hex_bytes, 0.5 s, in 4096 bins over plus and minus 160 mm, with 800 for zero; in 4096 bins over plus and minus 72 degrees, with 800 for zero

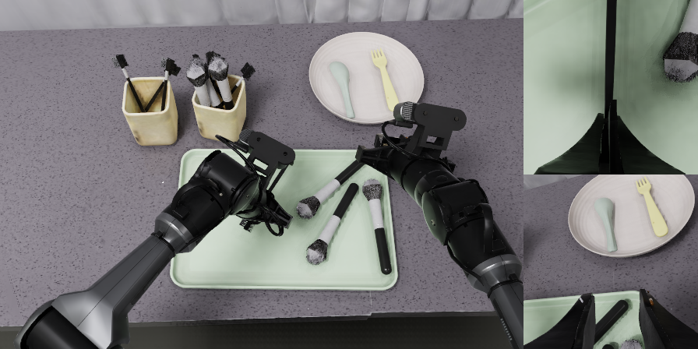R 193 713 437, -15 60 78, 96 27 -2, 30. L -16 797 369, 15 94 30, 85 3 -53, 4. Camera 857, -1 88 47, 100 1 0

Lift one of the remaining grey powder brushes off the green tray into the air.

40C69E92363859299AB5D82532C4B49D78AEAE0FFF
